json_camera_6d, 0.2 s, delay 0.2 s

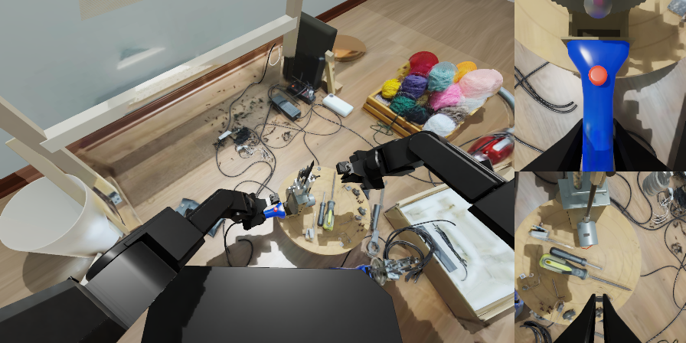R 255 23 659, -38 33 86, -10 -94 31, 7. L 15 151 775, 45 34 83, 27 83 -49, 27. Base. Camera 768, -1 -50 -87
{"right": {"position": [0.255, 0.023, 0.659], "rotation": [-0.918, -0.030, -0.396, -0.104, -0.944, 0.313], "gripper": 0.007}, "left": {"position": [0.015, 0.151, 0.775], "rotation": [0.851, -0.439, -0.288, 0.266, 0.833, -0.485], "gripper": 0.027}, "base": [0.000, 0.000, 0.000]}

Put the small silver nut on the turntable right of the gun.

{"right": {"position": [0.287, 0.042, 0.701], "rotation": [-0.979, -0.124, -0.165, 0.062, -0.939, 0.338], "gripper": 0.000}, "left": {"position": [0.015, 0.151, 0.775], "rotation": [0.852, -0.439, -0.287, 0.266, 0.833, -0.485], "gripper": 0.017}, "base": [0.000, 0.000, -0.001]}
